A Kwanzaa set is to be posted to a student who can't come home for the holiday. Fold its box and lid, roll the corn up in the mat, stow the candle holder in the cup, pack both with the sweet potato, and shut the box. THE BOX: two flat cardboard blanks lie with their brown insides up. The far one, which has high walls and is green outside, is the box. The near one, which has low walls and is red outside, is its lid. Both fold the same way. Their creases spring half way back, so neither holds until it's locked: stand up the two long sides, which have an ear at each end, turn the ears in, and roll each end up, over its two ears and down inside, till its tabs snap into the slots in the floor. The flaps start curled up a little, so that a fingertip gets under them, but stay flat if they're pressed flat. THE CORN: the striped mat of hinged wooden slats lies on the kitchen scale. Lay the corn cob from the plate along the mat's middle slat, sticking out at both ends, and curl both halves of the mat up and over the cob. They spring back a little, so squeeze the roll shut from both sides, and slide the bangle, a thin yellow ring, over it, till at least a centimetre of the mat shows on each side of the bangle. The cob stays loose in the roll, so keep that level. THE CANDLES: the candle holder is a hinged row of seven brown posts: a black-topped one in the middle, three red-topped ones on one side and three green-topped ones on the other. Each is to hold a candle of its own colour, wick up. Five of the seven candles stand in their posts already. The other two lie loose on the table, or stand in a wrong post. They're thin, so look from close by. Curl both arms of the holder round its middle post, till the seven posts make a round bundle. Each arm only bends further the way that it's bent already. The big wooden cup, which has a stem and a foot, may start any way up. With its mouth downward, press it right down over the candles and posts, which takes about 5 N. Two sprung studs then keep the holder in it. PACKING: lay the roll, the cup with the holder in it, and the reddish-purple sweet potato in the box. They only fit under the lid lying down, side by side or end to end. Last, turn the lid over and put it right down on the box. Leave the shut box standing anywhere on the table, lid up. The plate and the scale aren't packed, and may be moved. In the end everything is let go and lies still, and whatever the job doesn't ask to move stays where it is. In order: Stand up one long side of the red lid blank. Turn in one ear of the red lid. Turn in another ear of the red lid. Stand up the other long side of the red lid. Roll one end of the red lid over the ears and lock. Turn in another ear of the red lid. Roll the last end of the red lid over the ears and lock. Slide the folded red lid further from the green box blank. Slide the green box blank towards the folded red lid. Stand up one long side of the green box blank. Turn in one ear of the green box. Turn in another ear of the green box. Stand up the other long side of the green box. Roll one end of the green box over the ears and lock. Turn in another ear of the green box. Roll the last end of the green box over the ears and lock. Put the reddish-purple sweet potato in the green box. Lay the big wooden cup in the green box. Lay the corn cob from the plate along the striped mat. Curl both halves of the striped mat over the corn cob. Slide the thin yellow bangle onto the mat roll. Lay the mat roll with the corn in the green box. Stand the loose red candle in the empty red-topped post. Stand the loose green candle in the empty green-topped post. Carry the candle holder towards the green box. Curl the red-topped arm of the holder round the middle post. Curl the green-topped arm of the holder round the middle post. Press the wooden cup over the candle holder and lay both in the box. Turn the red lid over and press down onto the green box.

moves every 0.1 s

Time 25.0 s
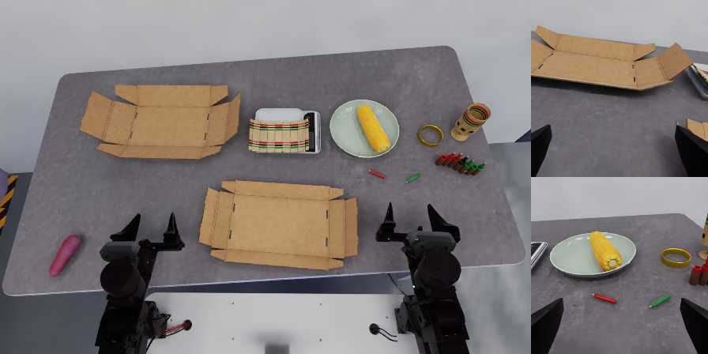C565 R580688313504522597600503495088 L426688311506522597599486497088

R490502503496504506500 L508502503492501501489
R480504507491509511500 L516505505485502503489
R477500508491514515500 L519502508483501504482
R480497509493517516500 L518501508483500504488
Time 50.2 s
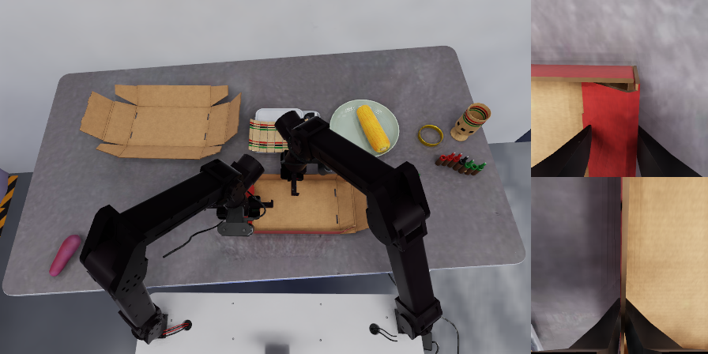C565 R506715344473596503497502400002 L481714314505600499400505502031

L494505507503499505492
L493506508504499504492
L494506508504499504494
L496505508504499503500
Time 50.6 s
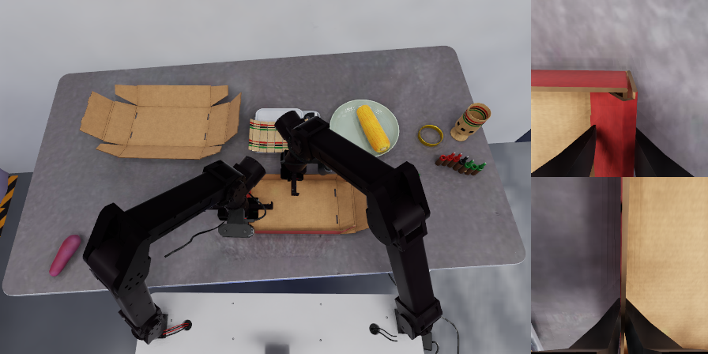C565 R506715344473596503497502400002 L480716314502600499400502502025

L496503508504499502500
L495502509503499502487
L494501509503499502487
L495501509503500501480
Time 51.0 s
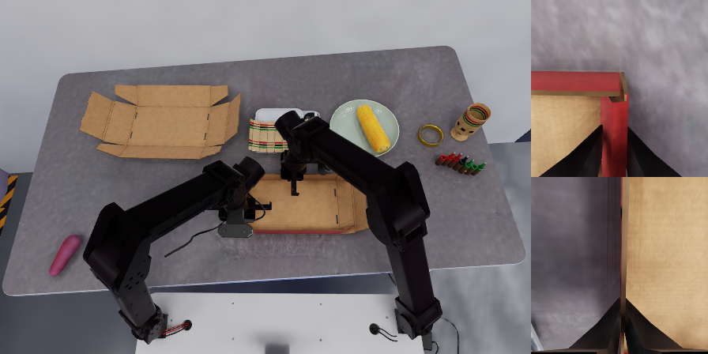C565 R506715344473596503497502400002 L479716314501600499400501501015

L496501509504500500485
L498500509504500500490
L499500509504500500492
L499500509504500501492
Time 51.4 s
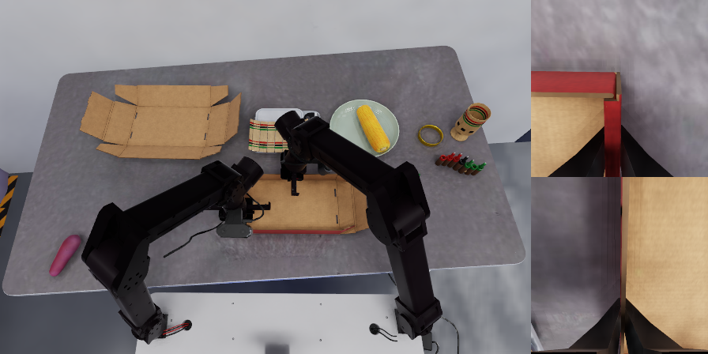C565 R506715344473596503496502400002 L478716314501600499400501502009

L499500508504500501492
L499500508504500501492
L498500508504500501492
L497500507503500501492
L498500506
L498500506
L499500505
L499500505
L499500505
L499500504
L499500504
R499500499500499500514 L499501501501499502492
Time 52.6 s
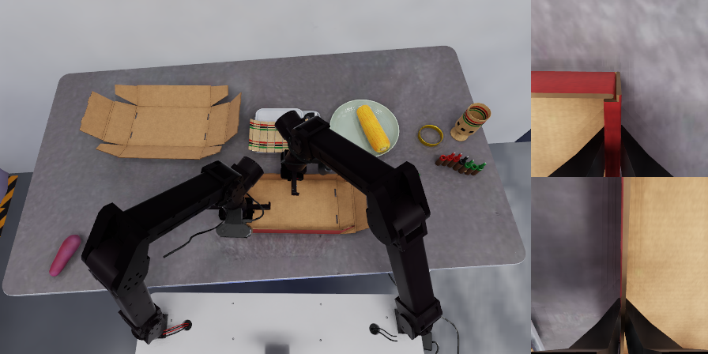C565 R506715344473596503496502400003 L478716315501600500400501502009

R499500499500499500513 L500502499500499503492
R514499497499499500524 L500502499
R527496495499499501516 L499502498
R535493495499500502510 L499502499
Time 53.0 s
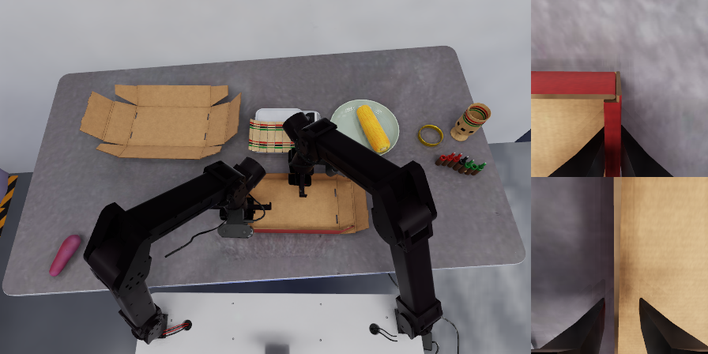C565 R512716343476597502497501400025 L478716315498600501400498502009

R524491498 L500502499
R522492497500499503516 L500502498
R525493495500498502515 L499502498
R534492496500499502509 L499502499
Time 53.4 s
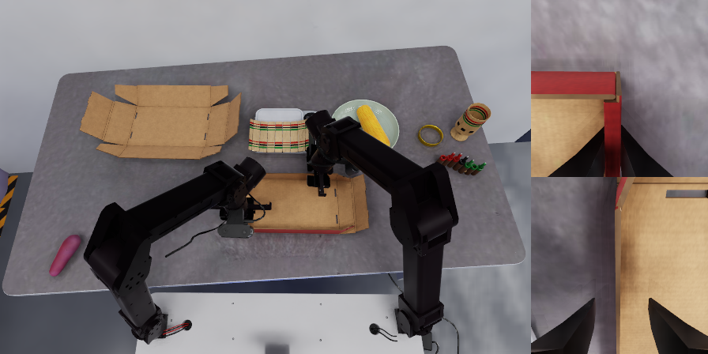C565 R524715343475597503496502400039 L478716315498600501400498502009

R524493497 L499502498
R522493496500498502510 L500502498
R526494494500498502510 L500502499
R534493495500499502506 L499502498
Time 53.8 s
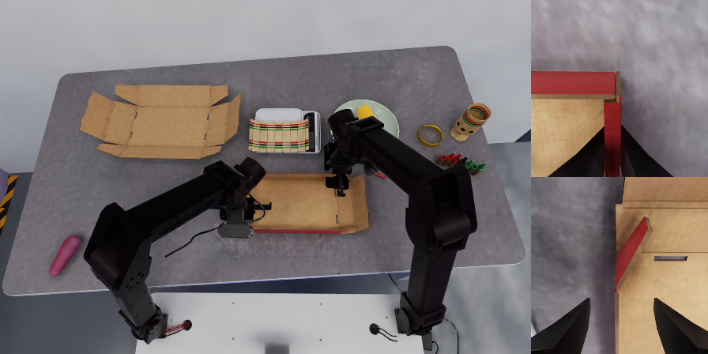C565 R538714342476597503495502400048 L478716315498600501400498502009

R522494496 L499502498
R520495493500498502500 L499502499
R525495490500498503500 L499502498
R525495492 L500502498
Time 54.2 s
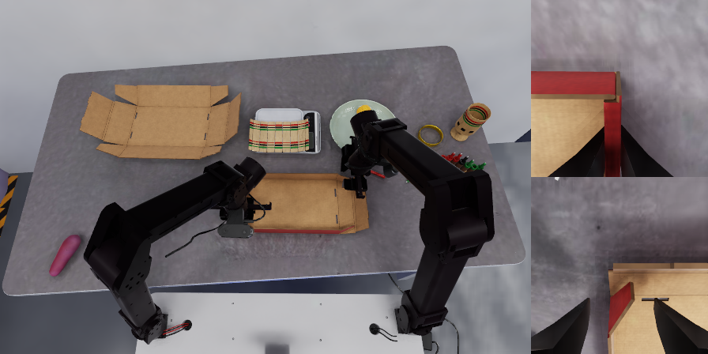C565 R547714340475597502496501400048 L478716315498600501400498502009

R510495485 L500502498
R495495474 L499502498
R487495473 L499502498
R483495478 L500502498
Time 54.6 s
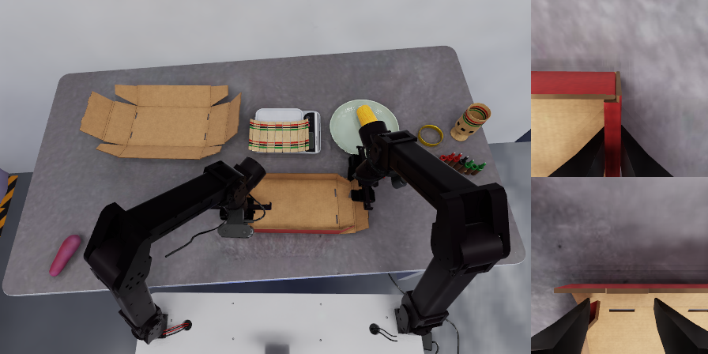C565 R550714332475597502497501400048 L478716315498600501400498502009

R487487475504494503485 L500502498
R492478470507487504485 L499502498
R496481480506489504490 L499502498
R496487478507487505487 L499502499
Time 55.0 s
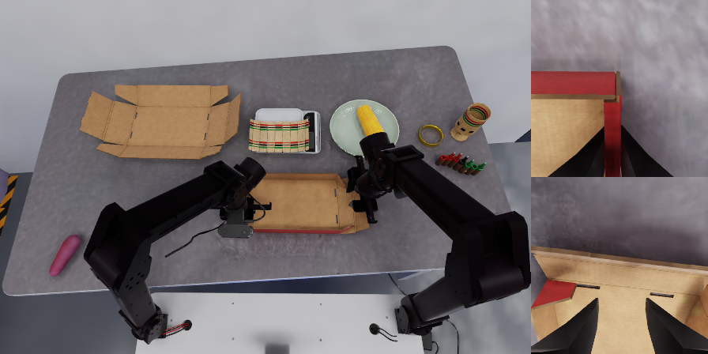C565 R548709323472596506508508401033 L478716315498600501400498502009

R497491470508483506487 L499502498
R497490465510480506483 L499502498
R496493466511479506488 L499502498
R496494466512479506487 L499502498
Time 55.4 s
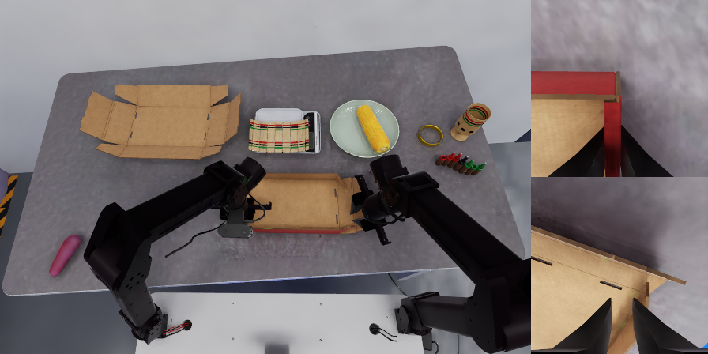C565 R549708311467594508527517405016 L478716315498600501400498502009

R497494466512478507492 L500502499
R497500472512478507489 L499502498
R496507477512479506493 L499502498
R495511491512480506500 L499502498
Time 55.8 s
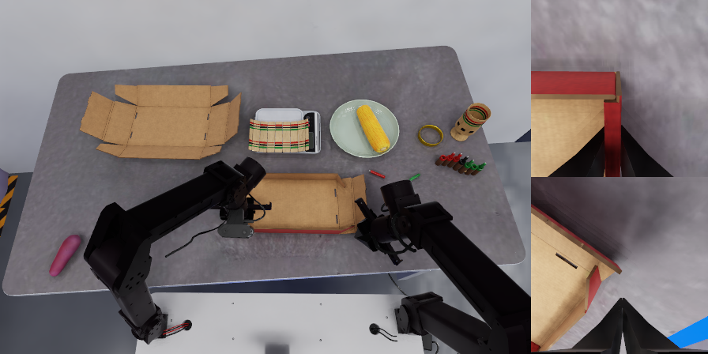C565 R550710299460591509548530418000 L478716315498600501400498502009

R495512504512482506500 L499502498
R494505520510485506500 L500502498
R494498529509487505500 L500502498
R491493532509489505500 L500501498
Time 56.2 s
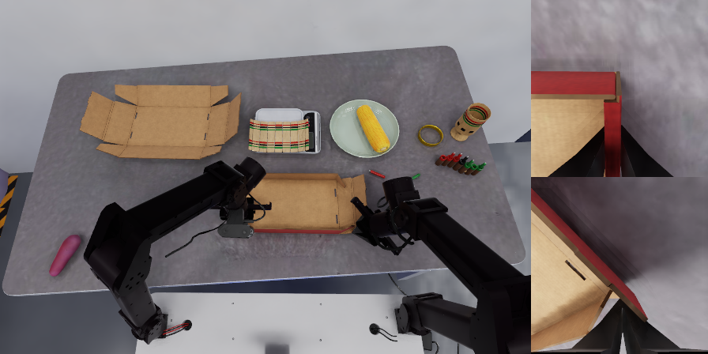C565 R550715303454588509560539430000 L478716315498600501400498502009

R488493528508489505500 L500502498
R496481523510486505500 L500502498
R504469519512482506500 L500502498
R515470515512479506500 L500502498
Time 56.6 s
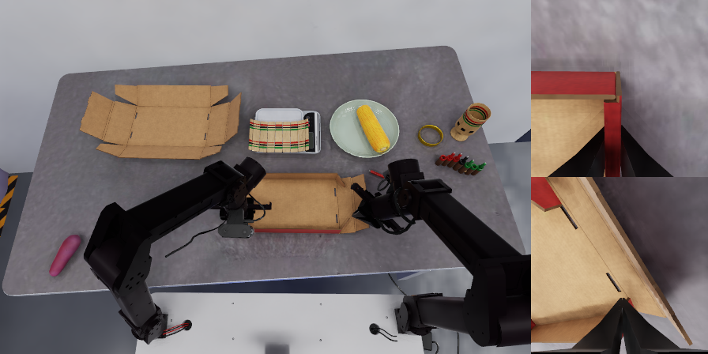C565 R551709314448585511569549447000 L478716315498600501400498502009

R521479511511477506500 L500502498
R526487510511477506500 L500502498
R527490511512477507500 L500501498
R519499511512477507500 L500501498
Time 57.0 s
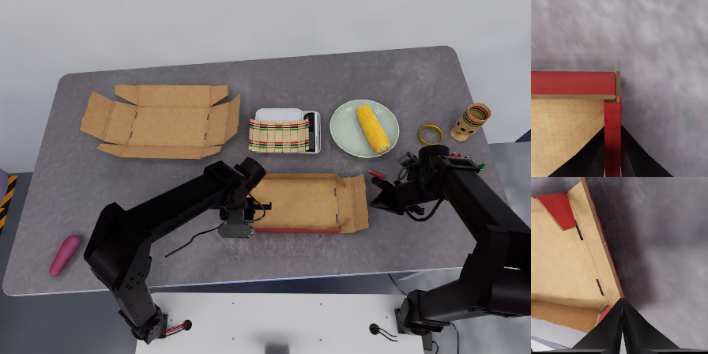C565 R563707319442581506577557472000 L478716315498600501400498502009

R511508510513477507500 L500502498
R495517509511481507500 L500502498
R484522509510485507500 L500502498
R472512508508491506500 L500501498
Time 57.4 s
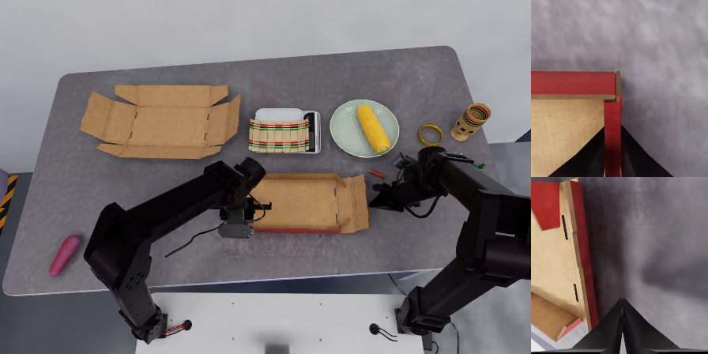C565 R564714320438578500578562492000 L478716315498600501400498502009

R468501507506497504500 L500502498
R467488507504500504514 L500502498
R469482507502501504505 L500502498
R474479505502501504517 L500502498
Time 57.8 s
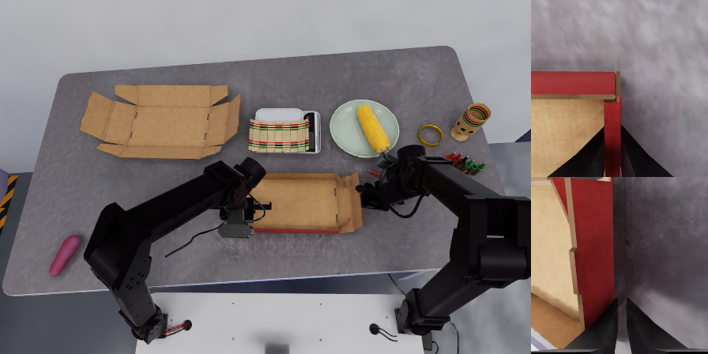C565 R553715321438579500579562497007 L478716315498600501400498502009

R479479504502501504513 L500502498
R480480503501501506524 L500502498
R479482503501500507516 L500502498
R479484502501500508509 L500501498
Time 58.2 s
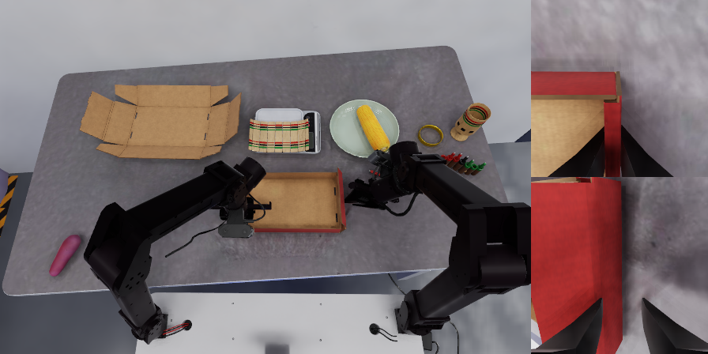C565 R550712322439579501579561496029 L478716315498600501400498501009

R480486502502499510505 L500501498
R481489502502499511505 L500502498
R482491502502499512500 L500502498
R483493502502499511500 L500501498
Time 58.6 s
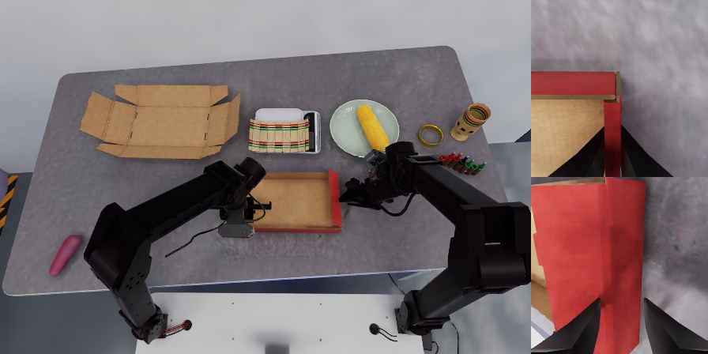C565 R546711322434575501575566496032 L478716315498600501400498501009

R484494502502499511500 L500501498
R485494502502499510500 L500502498
R488493501502499507500 L500502498
R492493500501499505500 L500501498
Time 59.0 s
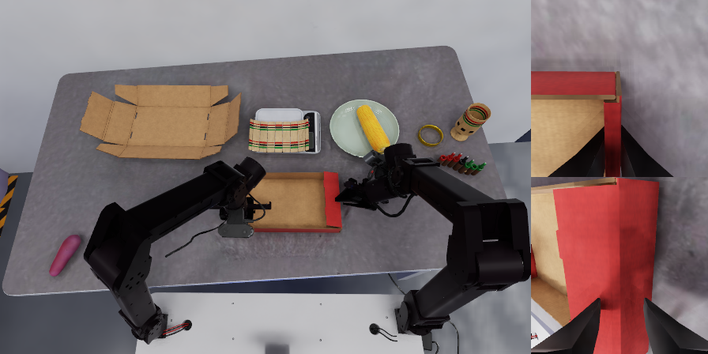C565 R543711323430571502571570497032 L478716315498600501400498501009

R493493500501499504500 L501502497
R493493500501499504500 L500502497
R493493500501499504500 L500502497
R495494500501499503500 L501501498
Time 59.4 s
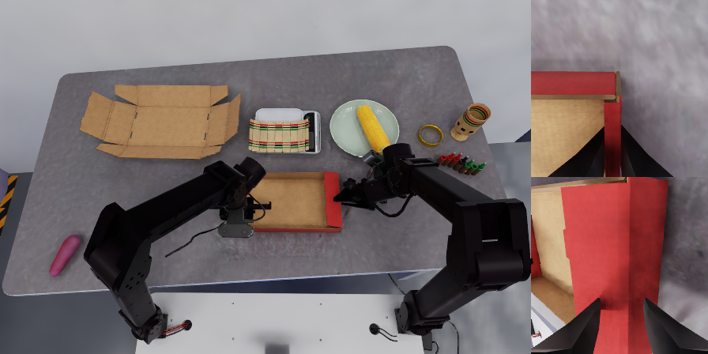C565 R542710322428570501570572497032 L478716315498600501400498501009

R497496500 L501502498
R499497501 L500502497
R499498501 L500502497
L501501498
L501501498
R499501500500500493500 L500502497
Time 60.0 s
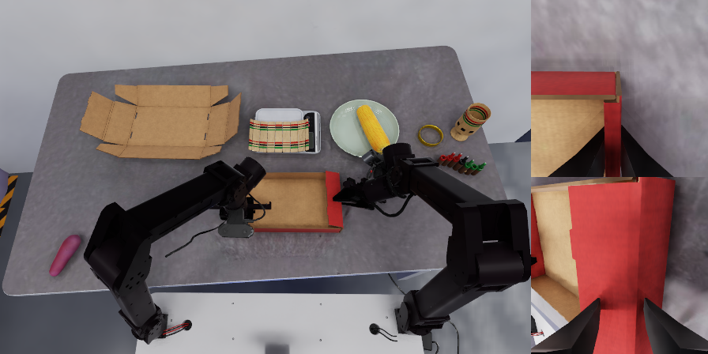C565 R541710322428570501570572498033 L478716315498600501400498501009

R498502500499501486500 L500502497
R498503501499501481500 L501501498
R499504501498501479500 L501501497
R501505500498501479500 L500502497
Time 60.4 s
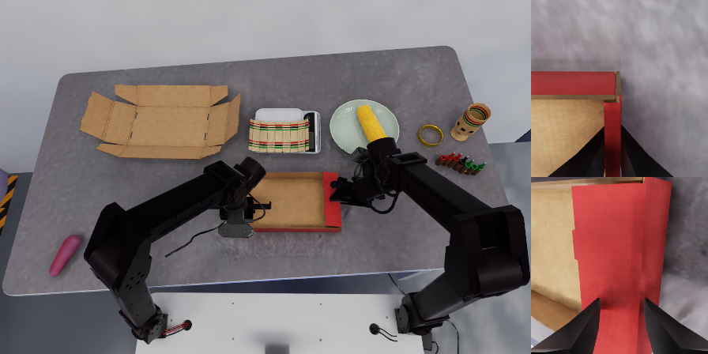C565 R540710323446584501584554499033 L478716315498600501400498501009

R501506500498502479500 L501502497
R502506499498502479500 L501501497
R502507499498502478500 L501501497
R503508499498502478500 L501502497
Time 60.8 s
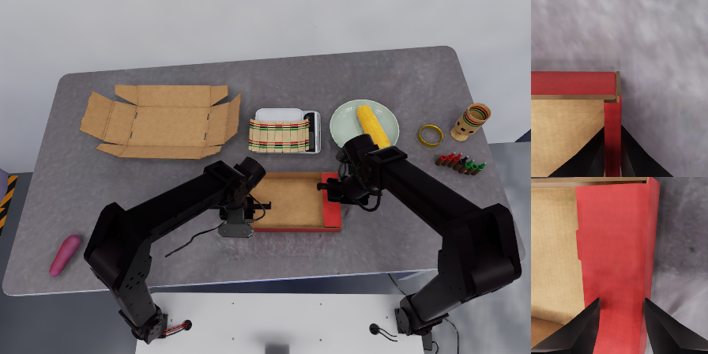C565 R540711323469595501595531498033 L478716315498600501400498501009

R503509499498502479500 L501502497
R504510499498502480496 L501501497
R505511499498502481500 L501501497
R506511499499502485494 L501502497
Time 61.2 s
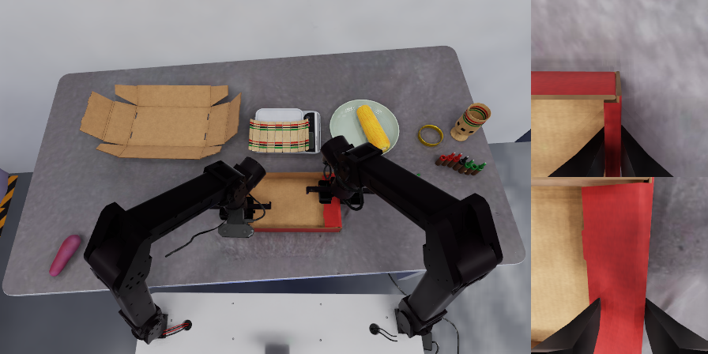C565 R540713323490599500599510498032 L478716315498600501400498501009

R507511499499502489505 L501502497
R507508499499501494500 L501501497
R507508499499501496490 L501501497
R508509499500501497494 L501501497
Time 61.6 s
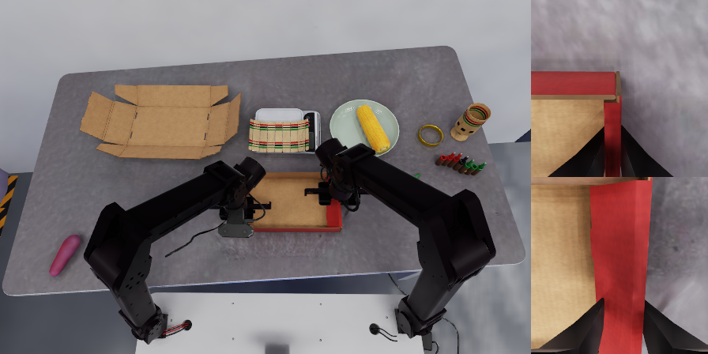C565 R541715323497600500600503497025 L478716315498600501400498501009

R507509500 L501501497
R505506500 L501502497
R505504500 L501502497
R506504500499500498487 L501501497
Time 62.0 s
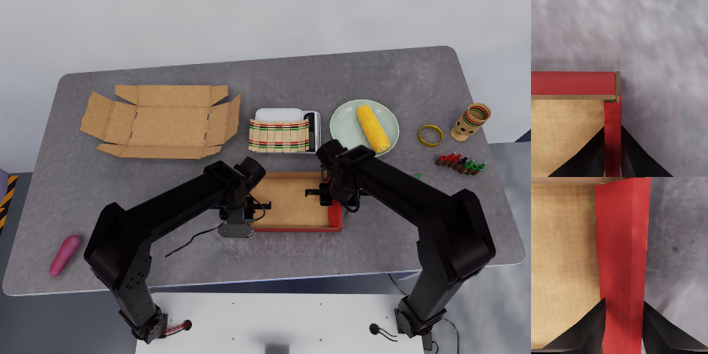C565 R542716323497600500600503497022 L478716315498600501400498501009

R507504500499501498487 L501501497
R507504500500501498479 L501502497
R506504500500500498485 L501502497
R504504500500500499489 L501501497
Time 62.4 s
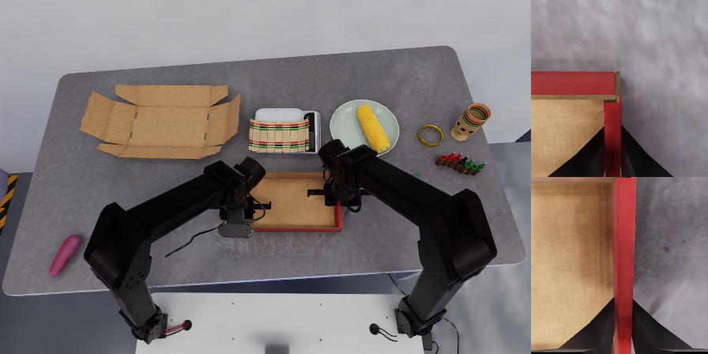C565 R543716323498600500600502497010 L478716315498600501400498501009

R504504500500501499490 L501501497
R504504501500501499490 L501502497
R504504500 L501502497
R504504500 L501501497
R504504500 L501501497
R503503500 L501502497
R503503500 L501502497
R503503500 L501501497
R503503500 L501501497
R503504500 L501502497
R503503500500501498514 L501501497
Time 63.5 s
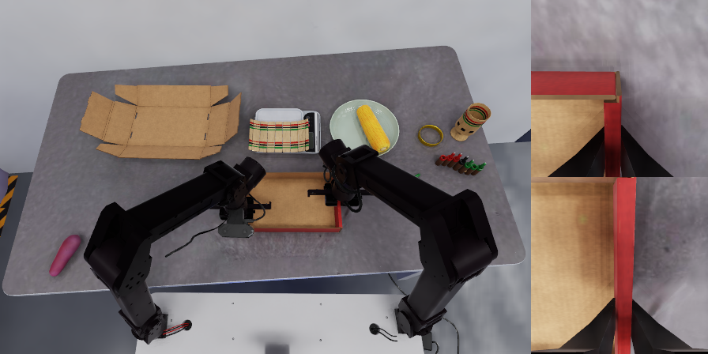C565 R543716323497600500600503498010 L478716315498600501400498501009

R503503500 L501501497
R503503500 L501502497
R502499502500500499491 L501502497
R501499501500500499490 L501501497
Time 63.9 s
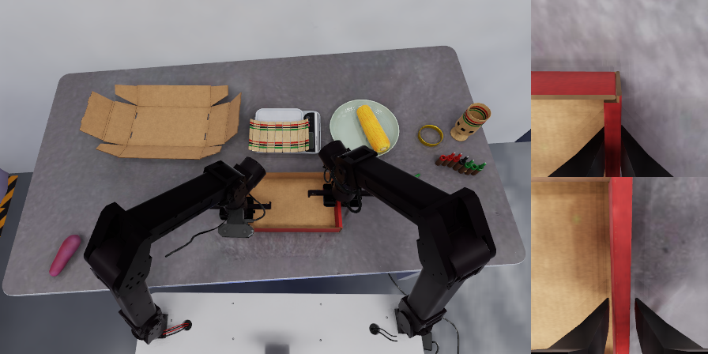C565 R543717322498600499600502497019 L478716315498600501400498501009

R501499500500500500492 L501501497
L501502497
L501502497
L501501497
R501499500500500499510 L501501497
